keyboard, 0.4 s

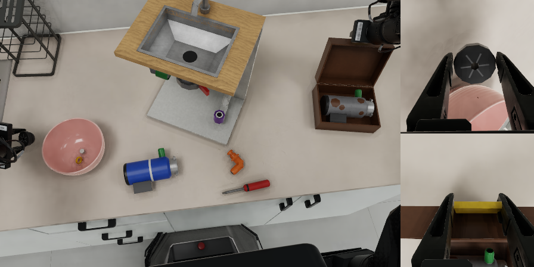R 411 603 548, 4 79 61, 100 1 -7, 40. L -445 696 303, 10 82 56, 15 -57 81, 38. Camera 763, 0 91 42, 100 0 0

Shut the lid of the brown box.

R> a3 r16 s45 x6 L> x11
